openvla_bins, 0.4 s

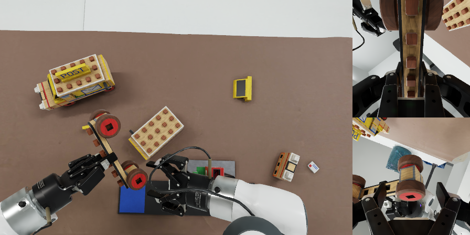R -69 154 574, -90 -11 41, -2 98 22, 78. L -160 91 544, 76 -52 38, -54 -19 82, 32. Camera 878, 2 -15 -99

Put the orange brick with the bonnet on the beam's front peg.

169 130 119 126 128 130 103 162 117 111 136 103 141 1
